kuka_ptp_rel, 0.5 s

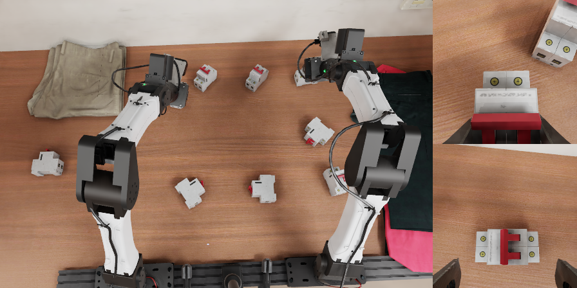R joints -7 127 102 -27 -9 -11, 572 -292 108, 63 8 -77, 12 -99 0, 71. L joints -12 124 91 -23 2 4, 528 134 73, 54 -16 -82, -28 -96 0, 36. Camera 28 24 904, 36 0 -93, -4 -100 -1

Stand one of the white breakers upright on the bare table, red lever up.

R: GRIP(69.8)
L: PTP_REL {A1 -6.91, A2 -5.28, A3 -10.19, A4 3.42, A5 10.10, A6 12.44}
L: GRIP(24.4)
